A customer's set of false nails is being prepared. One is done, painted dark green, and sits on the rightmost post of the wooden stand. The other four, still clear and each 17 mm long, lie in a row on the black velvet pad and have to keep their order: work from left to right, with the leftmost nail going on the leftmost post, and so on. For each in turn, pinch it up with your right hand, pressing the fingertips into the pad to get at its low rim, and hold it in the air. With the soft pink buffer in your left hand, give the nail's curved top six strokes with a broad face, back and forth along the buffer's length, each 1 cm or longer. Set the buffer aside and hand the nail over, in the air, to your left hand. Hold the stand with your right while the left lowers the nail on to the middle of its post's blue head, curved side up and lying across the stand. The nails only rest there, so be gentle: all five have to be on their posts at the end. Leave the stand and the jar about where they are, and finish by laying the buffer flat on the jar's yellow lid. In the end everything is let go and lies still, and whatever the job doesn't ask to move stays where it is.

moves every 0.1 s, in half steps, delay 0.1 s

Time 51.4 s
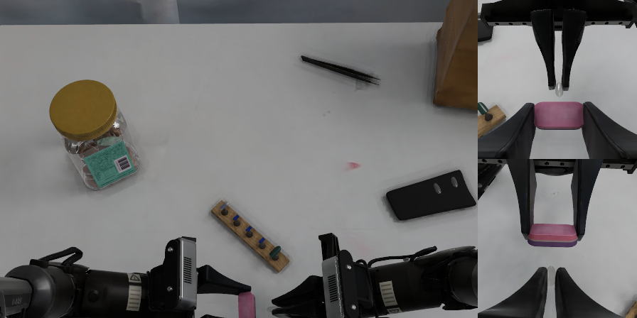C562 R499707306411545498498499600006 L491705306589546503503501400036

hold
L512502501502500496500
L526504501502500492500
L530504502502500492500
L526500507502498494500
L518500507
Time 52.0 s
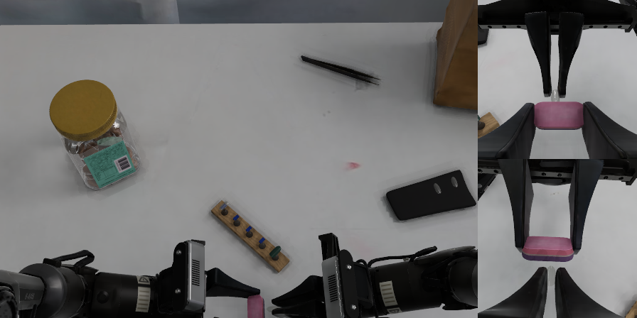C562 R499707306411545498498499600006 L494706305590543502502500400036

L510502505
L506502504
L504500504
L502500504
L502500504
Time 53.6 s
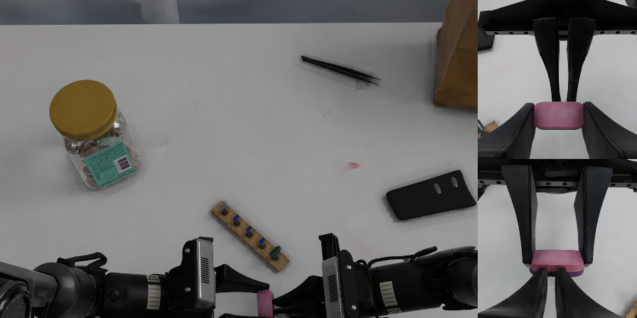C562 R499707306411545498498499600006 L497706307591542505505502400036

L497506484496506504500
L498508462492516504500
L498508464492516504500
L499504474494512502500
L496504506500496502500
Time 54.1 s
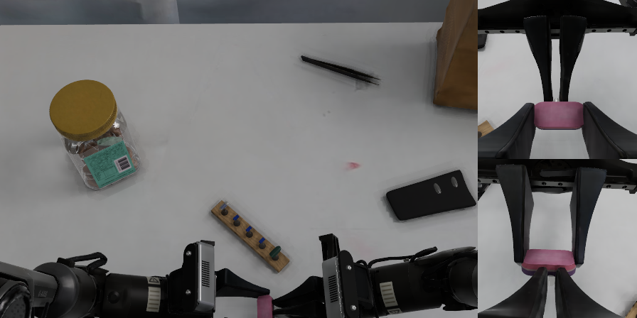C562 R499707306411545498498499600006 L496707305590543501501501400036

L496502534506484502500
L496502530506486502500
L495504520504490502500
L497506488496504502500
L498508462492516504500
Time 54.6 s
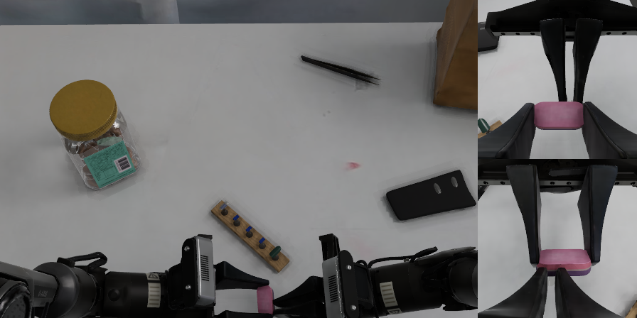C562 R499707306411545498498499600006 L497706308591542507506503400036

L498508464492516504500
L498506472494512502500
L496502506500496502500
L496502532506484502500
L496504530504486502500
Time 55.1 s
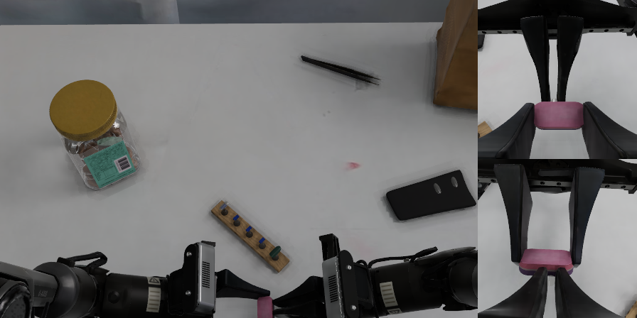C562 R499707306411545498498499600006 L497707306591542502502501400036

L495504520504490502500
L497506486496504502500
L498508460492516504500
L498506462492516502500
L498506472494512502500
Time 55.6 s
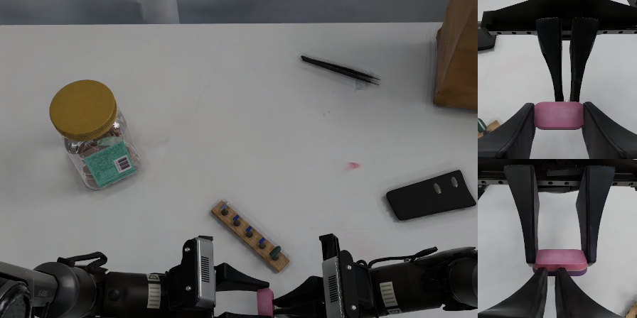C562 R499707306411545498498499600006 L497707307590542504504502400036

L498502504500498502500
L496502532504484502500
L496504530504486502500
L495504520504490502500
L477504513500492504500
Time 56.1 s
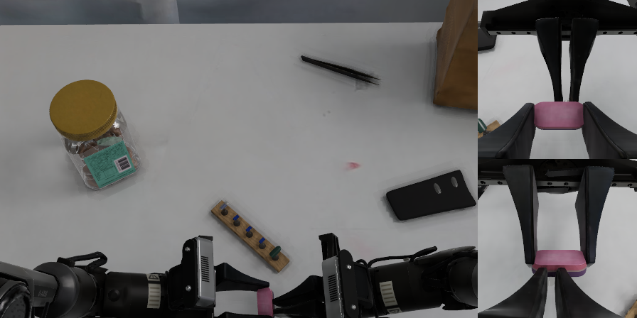C562 R499707306411545498498499600006 L497706308591542506505502400036

L459502512498490508500
L453520525495480516500
L458540530491474523500
L466558534489472527500
L474560538489474527500
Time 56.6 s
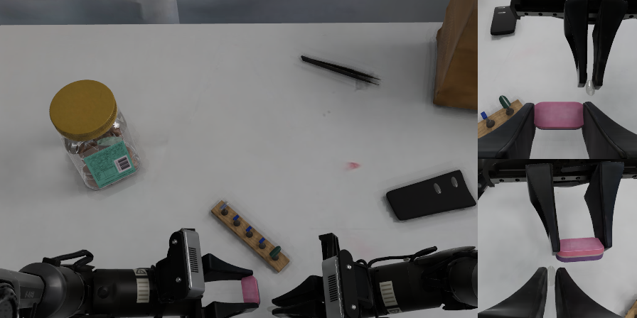C562 R499707306411545498498499600006 L491709313587548515516503401036

L482562531487478525500
L485558527487482525500
L487552521489484521500
L489548515489486519500
L491542511493490512500
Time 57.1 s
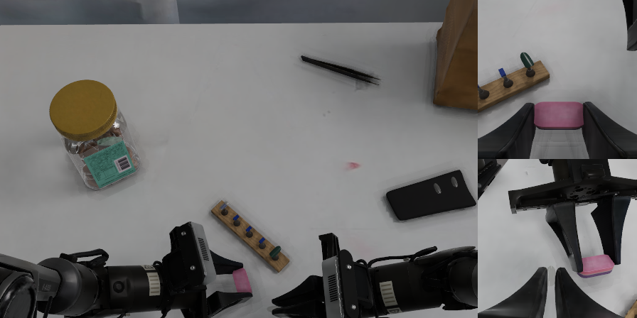C562 R499707306411545498498499600006 L488719318576561522528500404036

L492534506496494508500
L492522504498498506500
L494514502
L496508500
L496508500
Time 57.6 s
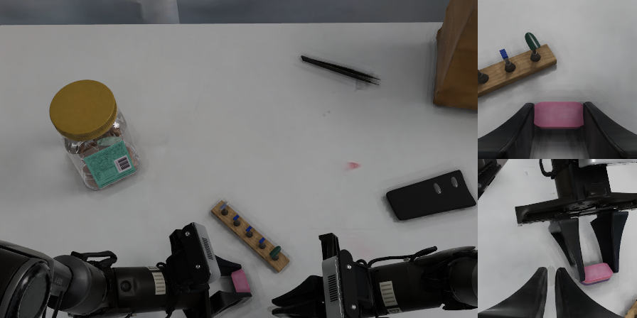C562 R499707306411545498498499600006 L488723320573564523531499405036

L496508498
L496508498
L496506498
L496504500
hold
hold
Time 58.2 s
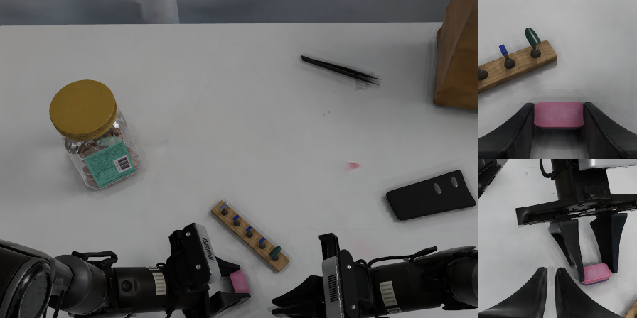C562 R499707306411545498498499600006 L487724320572565523531499405036

hold
L500500500500500500518
L500500500500500500518
L500500500500500500509
hold
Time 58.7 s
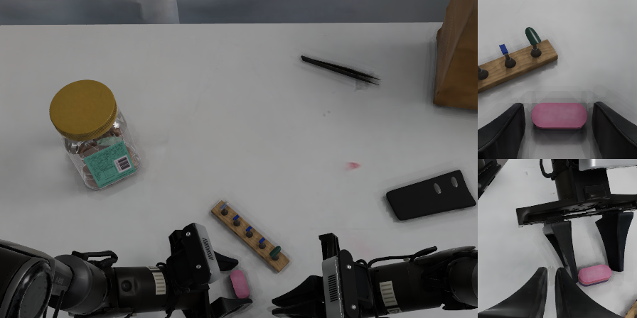C562 R499707306411545498498499600006 L487724320572565523531499405053

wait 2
L500484496
L502466492
L505448480504510494500
L508440463507520486500
L509448449507526484500
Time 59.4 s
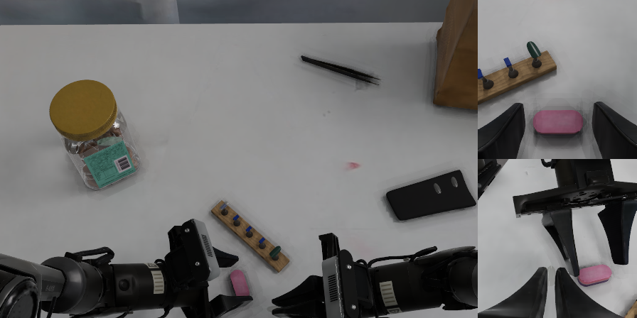C562 R499707306411545498498499600006 L488720320573565523531500405054

L513454439503528484500
L519460443501530486500
L523466447501530486500
L528474456499526488500
L534476468499522490500
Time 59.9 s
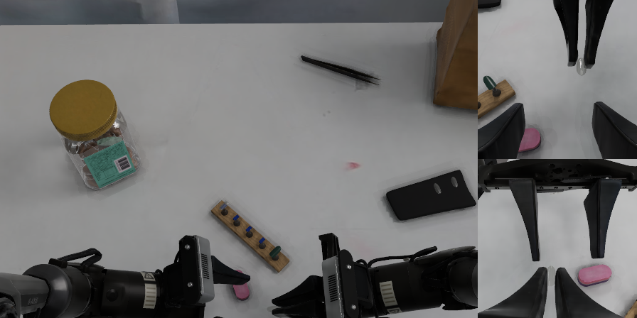C562 R499707306411545498498499600006 L491712309582557508509501400054

L535480482500514492500
L533486488500506494500
L522490493
L512494497
L506494502
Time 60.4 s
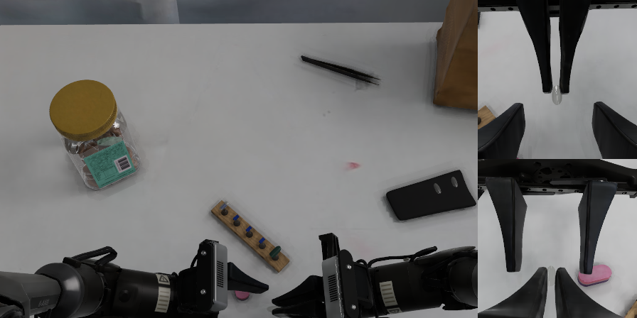C562 R499707306411545498498499600006 L496710306584555502501502400054

L504494502
L504494502
L504496502
L504496500
L504496500
hold
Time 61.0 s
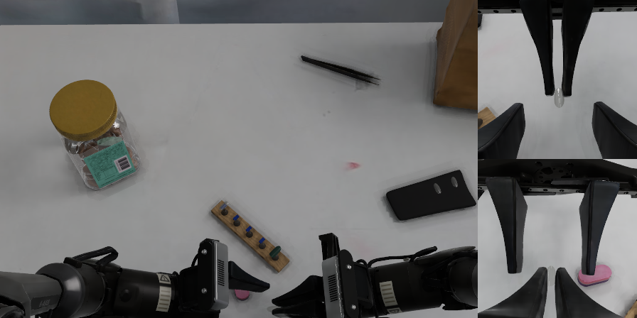C562 R499707306411545498498499600006 L496710306584555503502502400054

hold
hold
L500498500500502500460
L500500498500502500460
L500500500500500500468
